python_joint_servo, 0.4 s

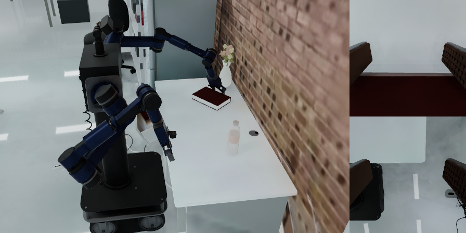R joints -147 59 143 -79 102 16, 239 -505 252, 29 1 -96, -1 -100 -1, 75. L joints 9 70 -39 109 -64 100, 693 363 19, 39 31 -87, 62 -78 0, 75. Camera 105 -1553 1169, 12 82 -56, 99 -14 0
right.servo_j([-2.566, 1.038, 2.495, -1.378, 1.788, 0.277])
right.gripper.move(0.075)
left.servo_j([0.165, 1.214, -0.685, 1.900, -1.108, 1.742])
left.gripper.move(0.075)

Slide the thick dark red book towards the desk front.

right.servo_j([-2.567, 1.022, 2.490, -1.375, 1.784, 0.288])
left.servo_j([0.155, 1.195, -0.764, 1.912, -1.140, 1.680])
